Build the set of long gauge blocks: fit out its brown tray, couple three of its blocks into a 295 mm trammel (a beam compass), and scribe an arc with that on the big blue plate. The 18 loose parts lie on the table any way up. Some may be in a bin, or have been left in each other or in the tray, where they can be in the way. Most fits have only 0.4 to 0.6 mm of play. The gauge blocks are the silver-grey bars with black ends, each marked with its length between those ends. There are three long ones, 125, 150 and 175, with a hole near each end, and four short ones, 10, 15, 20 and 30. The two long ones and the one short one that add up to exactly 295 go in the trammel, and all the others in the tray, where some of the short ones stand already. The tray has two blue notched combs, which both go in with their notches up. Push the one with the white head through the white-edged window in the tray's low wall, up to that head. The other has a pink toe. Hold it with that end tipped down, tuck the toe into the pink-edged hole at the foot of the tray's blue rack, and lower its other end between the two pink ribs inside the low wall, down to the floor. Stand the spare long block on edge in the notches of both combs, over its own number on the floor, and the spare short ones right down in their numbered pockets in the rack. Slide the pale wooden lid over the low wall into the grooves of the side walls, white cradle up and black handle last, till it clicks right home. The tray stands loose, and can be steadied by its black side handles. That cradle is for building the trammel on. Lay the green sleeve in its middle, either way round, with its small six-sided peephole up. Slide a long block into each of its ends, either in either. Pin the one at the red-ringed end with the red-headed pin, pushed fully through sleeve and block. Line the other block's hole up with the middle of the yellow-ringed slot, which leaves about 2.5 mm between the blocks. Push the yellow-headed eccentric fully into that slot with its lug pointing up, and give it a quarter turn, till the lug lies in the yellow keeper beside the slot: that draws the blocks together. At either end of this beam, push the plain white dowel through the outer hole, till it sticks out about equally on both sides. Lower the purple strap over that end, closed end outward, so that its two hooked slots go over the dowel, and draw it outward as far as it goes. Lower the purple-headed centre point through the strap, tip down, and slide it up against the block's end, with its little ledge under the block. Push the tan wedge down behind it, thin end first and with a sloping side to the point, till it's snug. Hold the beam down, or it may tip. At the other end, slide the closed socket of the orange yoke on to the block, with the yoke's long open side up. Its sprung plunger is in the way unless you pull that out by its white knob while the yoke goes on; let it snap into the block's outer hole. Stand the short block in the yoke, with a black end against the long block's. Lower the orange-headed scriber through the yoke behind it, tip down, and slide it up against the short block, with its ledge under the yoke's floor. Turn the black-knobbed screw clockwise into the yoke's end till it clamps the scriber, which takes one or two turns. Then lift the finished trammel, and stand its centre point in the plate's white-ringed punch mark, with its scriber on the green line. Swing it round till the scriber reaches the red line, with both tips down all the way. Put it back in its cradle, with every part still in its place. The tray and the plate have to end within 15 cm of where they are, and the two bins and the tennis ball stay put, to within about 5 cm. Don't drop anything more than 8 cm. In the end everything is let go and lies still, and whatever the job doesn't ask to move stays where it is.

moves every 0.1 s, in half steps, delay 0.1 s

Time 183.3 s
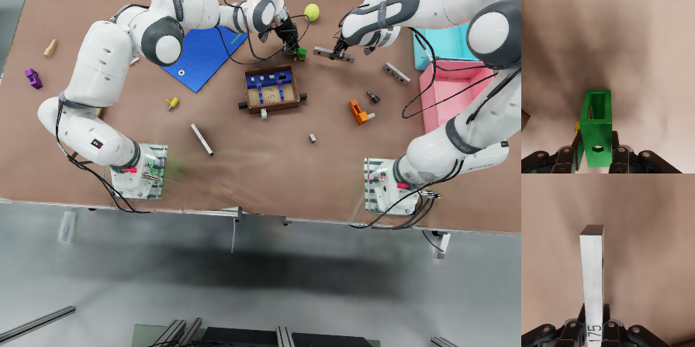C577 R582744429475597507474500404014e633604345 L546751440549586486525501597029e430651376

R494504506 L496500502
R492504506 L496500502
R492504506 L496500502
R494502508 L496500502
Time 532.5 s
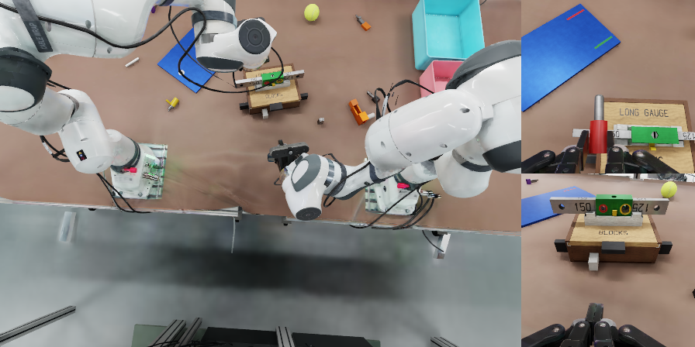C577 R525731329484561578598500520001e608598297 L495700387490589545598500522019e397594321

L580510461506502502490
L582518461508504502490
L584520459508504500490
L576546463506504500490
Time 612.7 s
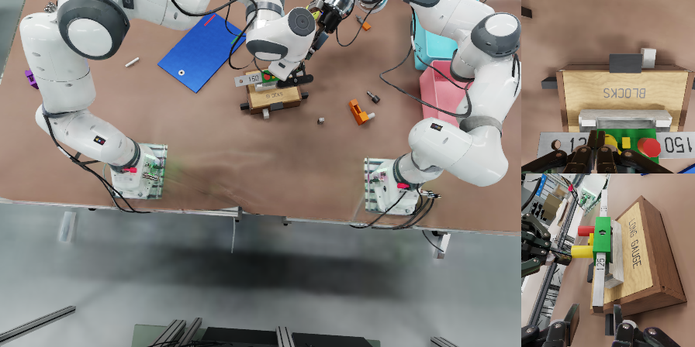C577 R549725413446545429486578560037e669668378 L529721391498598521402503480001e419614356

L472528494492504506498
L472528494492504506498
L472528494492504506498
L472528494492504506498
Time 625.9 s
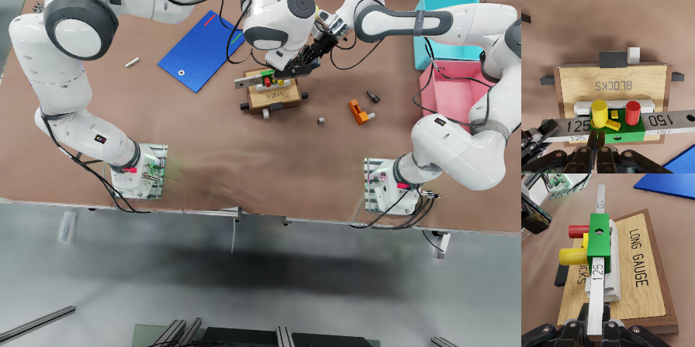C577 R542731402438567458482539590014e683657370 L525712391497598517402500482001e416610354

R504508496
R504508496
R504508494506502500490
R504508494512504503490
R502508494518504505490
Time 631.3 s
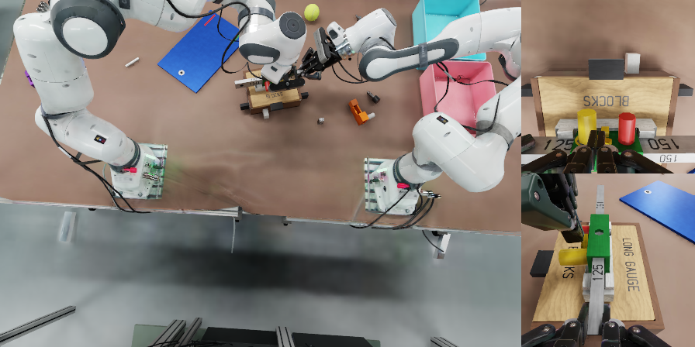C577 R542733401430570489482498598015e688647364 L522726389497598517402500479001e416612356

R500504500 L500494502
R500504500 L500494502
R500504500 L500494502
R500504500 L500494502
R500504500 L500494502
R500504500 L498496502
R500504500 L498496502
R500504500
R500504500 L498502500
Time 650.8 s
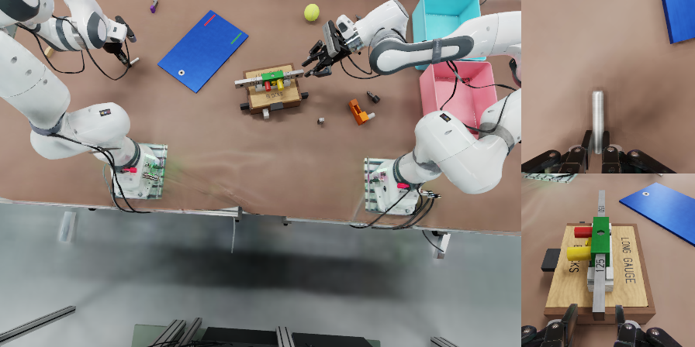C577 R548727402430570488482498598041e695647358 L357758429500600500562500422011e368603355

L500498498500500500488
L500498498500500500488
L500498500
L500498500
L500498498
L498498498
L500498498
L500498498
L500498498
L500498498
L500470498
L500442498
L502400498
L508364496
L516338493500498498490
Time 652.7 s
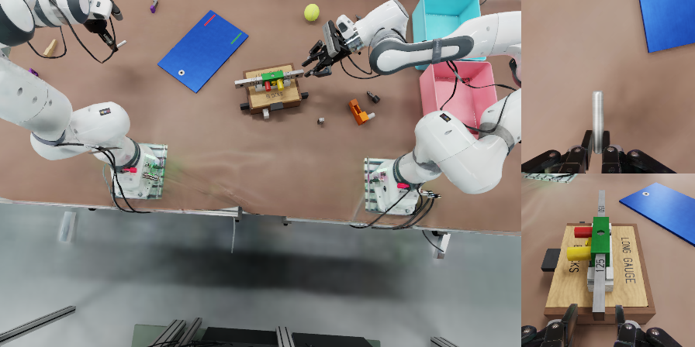C577 R548727402430570488482498598041e695647358 L357728429496600500565502424011e377594334

L592408466500488492490
L610442461500484492490
L618466461500480494490
L618480461502480492490
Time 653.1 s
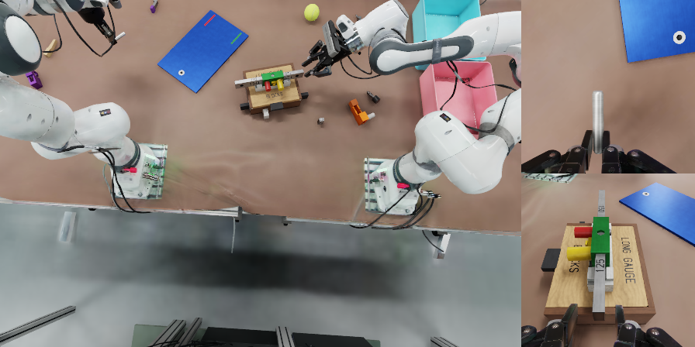C577 R548727402430570488482498598041e695647358 L366715424496600500570502429011e384592320

L616488461502480492490
L614488461502478492490
L612488461502478492490
L590488471502484492490
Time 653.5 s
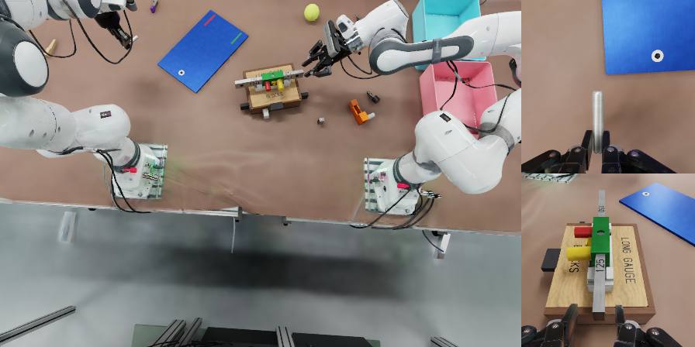C577 R548727402430570488482498598041e695647358 L380715418497600500577503437011e388592313

L592486468502484494490
L596486468500482492490
L608486463500480492490
L594486470500484492490
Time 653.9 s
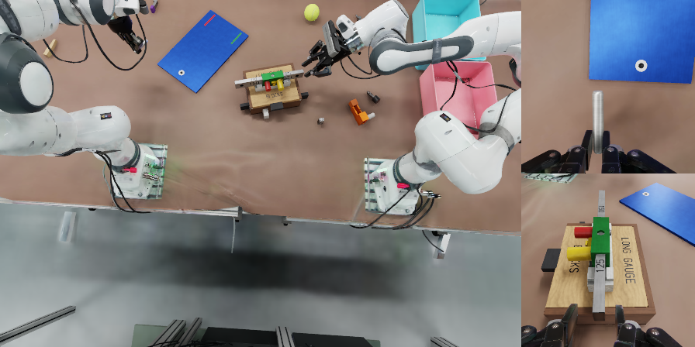C577 R548727402430570488482498598041e695647358 L390715413496600500583503444011e390593307

L596486468502484492490
L600486466502482492490
L610486461502480492490
L594486468500486492490
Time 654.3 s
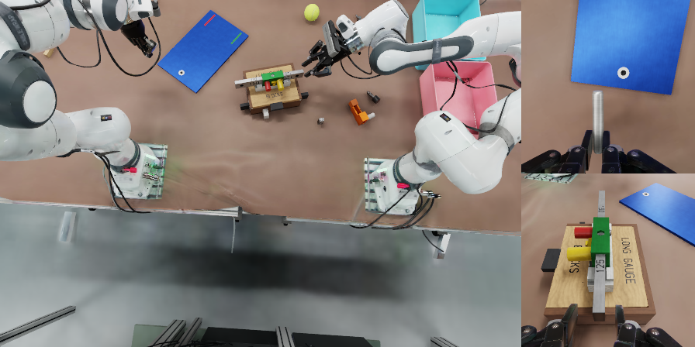C577 R548727402430570488482499598041e695647358 L401715409497600500588503452011e392593303

L596484466500486494490
L600484464500484492490
L610486461500480492490
L596486466500484492490
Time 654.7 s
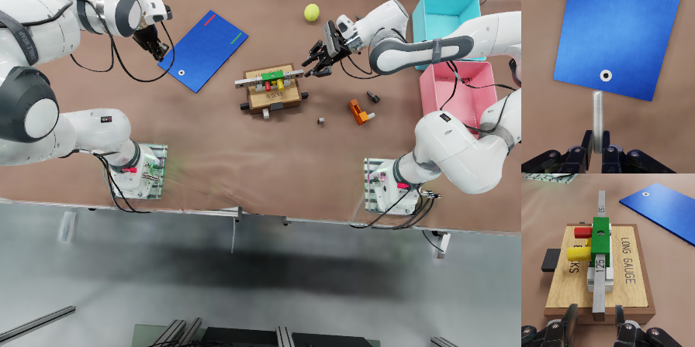C577 R548727402430570488482499598041e695647358 L412715405496600500592504460011e393594300

L598486464500484492490
L602484462500484492490
L612484457499482490490
L598482464499486490490
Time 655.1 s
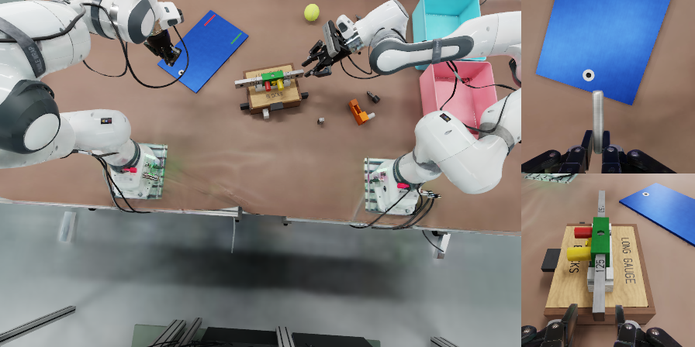C577 R548727402430570488482499598041e695647358 L422715400496600501595504469011e394595297

L604480464499486490490
L608478463497484490490
L620478461497482490490
L606478468497486490490
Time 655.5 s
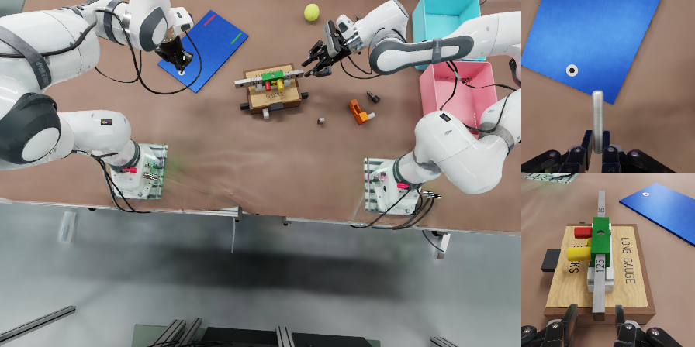C577 R548727402430570488482499598041e695647358 L432716395496600502597505478011e395596295

L612478463497486490490
L616480461495484490490
L628480456495482490490
L612482461493486488490
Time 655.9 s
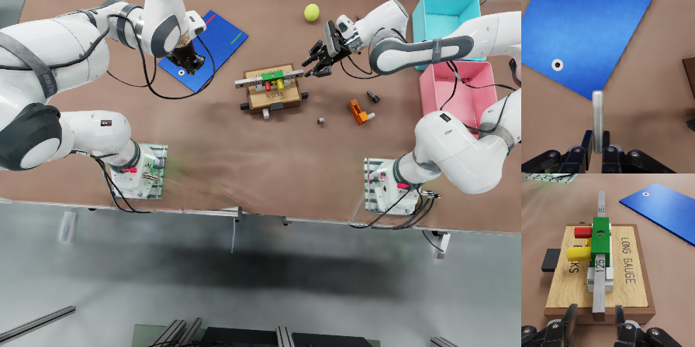C577 R548727402430570488482499598041e695647358 L442715391495600504599506487011e396596293

L618482459491486488490
L622484457491484487490
L633486452489482487490
L622488457489488487490
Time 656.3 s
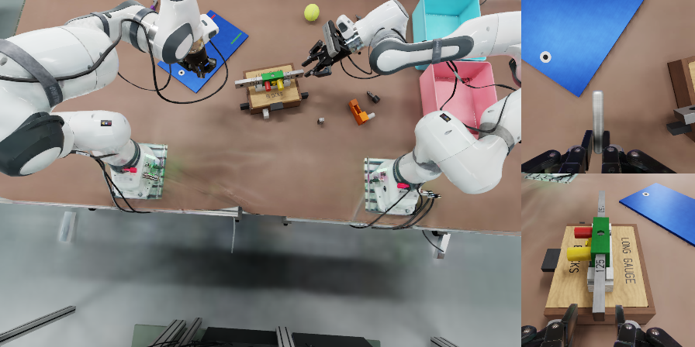C577 R548727402430570488482499598041e695647358 L452714387494600506600506496011e397597293

L626488454487486487490
L628488454487484487490
L635488452487482487490
L618488461487488487490
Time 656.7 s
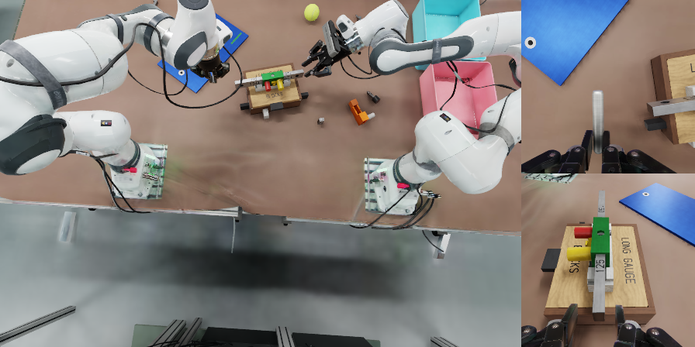C577 R548727402430570488482499598041e695647358 L463714382494600506600505505011e399597294

L620492463489488489490
L620494463489486489490
L626496462489484489490
L616520465489488489490
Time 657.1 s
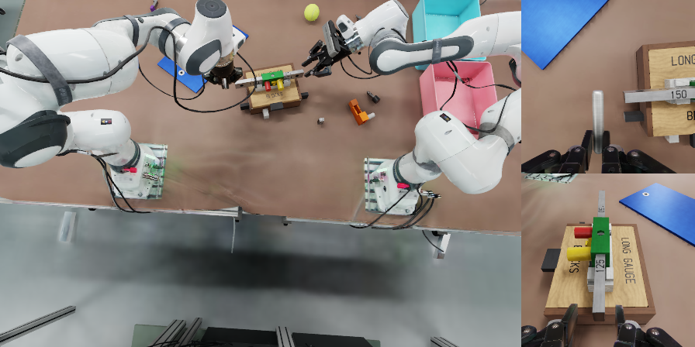C577 R548727402430570488482499598041e695647358 L474716377495600505599504514011e401596299

L601536472489492489490
L587544477487496487490
L579536479483496485490
L575526479481498481490e443502718
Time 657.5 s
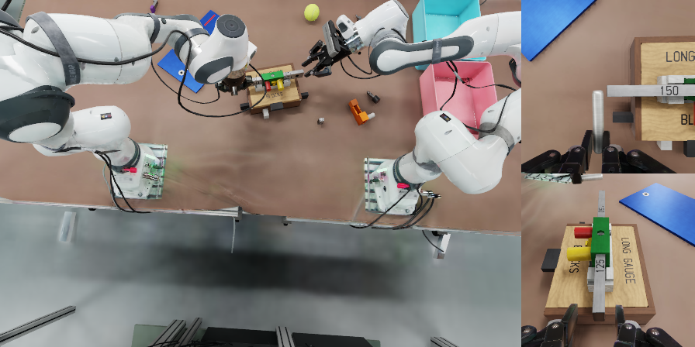C577 R548727402430570488482499598041e695647358 L481723375491599510598507520011e402595311

L571518476477498477490e451512683
L563516478477500481490
L553512483483500487490
L549508483489500489490
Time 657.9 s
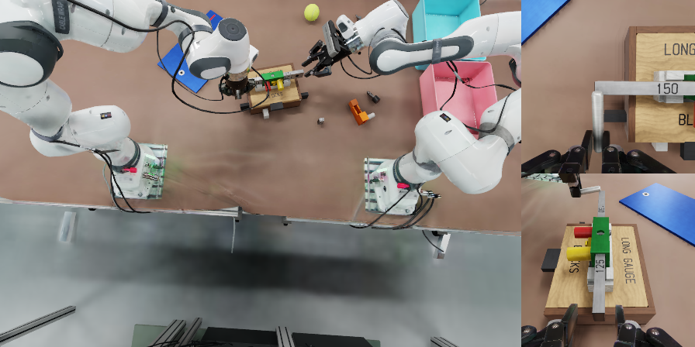C577 R548727402430570488482499598041e695647358 L484729374495600505598504521011e396595333

L547506483491500490490
L543506487493500490490
L542508492494500492490
L540504492494500492490
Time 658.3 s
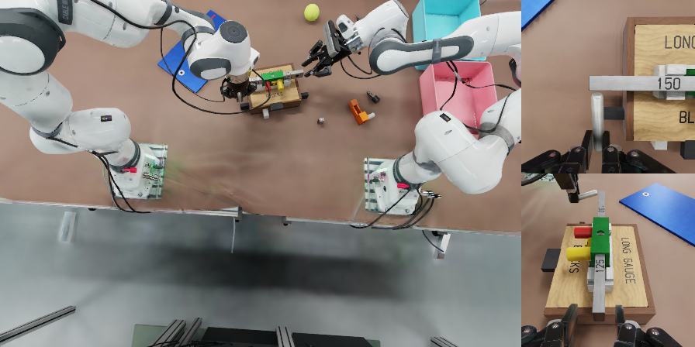C577 R548727402430570488482499598041e695647358 L485732373496600503598503521011e396596338

L540500492494500492490
L540496492493500490490
L540492494493500490490
L538490496494500492490
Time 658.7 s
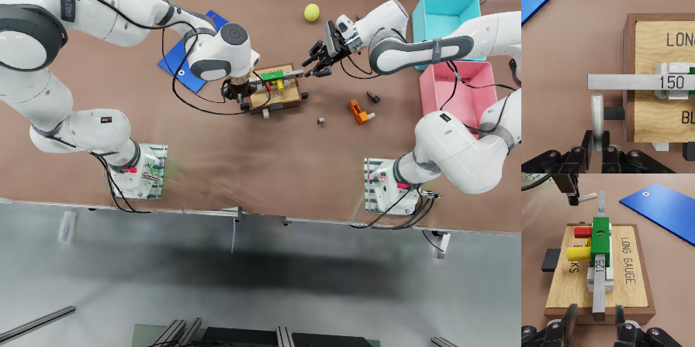C577 R548727402430570488482499598041e695647358 L485733373496600503598503520011e396597340

L538490494494500492490
L534492496494500492490
L528492496496500494490
L518496499
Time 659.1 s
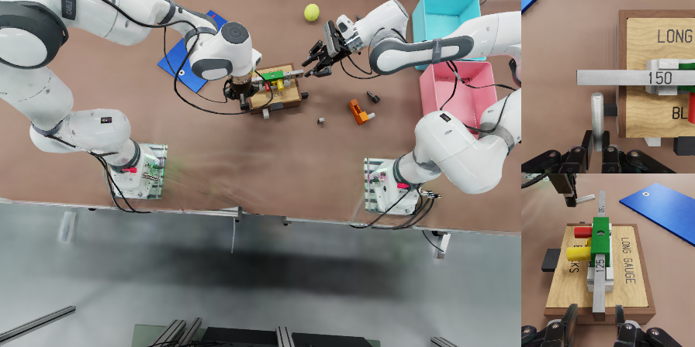C577 R548727402430570488482499598041e695647358 L488732372499600501598501520011e396597342

L508498500
hold
L496498500
L494498502
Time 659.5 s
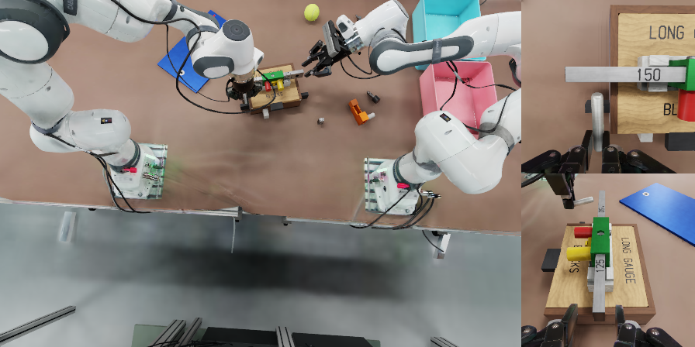C577 R548727402430570488482499598041e695647358 L490732372500600499598500520011e396598344

L494498502
L494498502
L494498502
L494498502
L494498502
L494498502
L494498502
L496498502
L496498502
L496498502
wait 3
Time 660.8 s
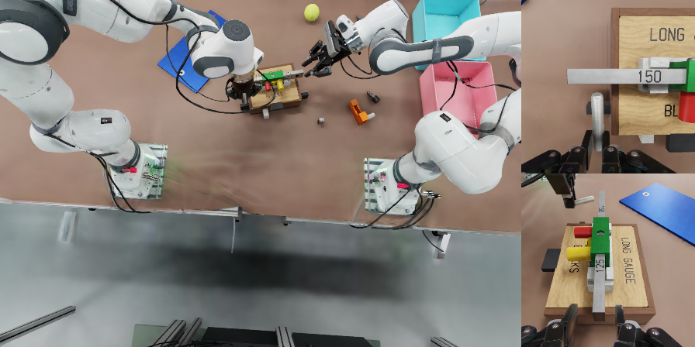C577 R548727402430570488482499598041e695647358 L490732372500600500598500520011e396598344

hold
hold
L498502498
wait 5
L502500498488500497490
L500498498478500495490
L502498496468502494490
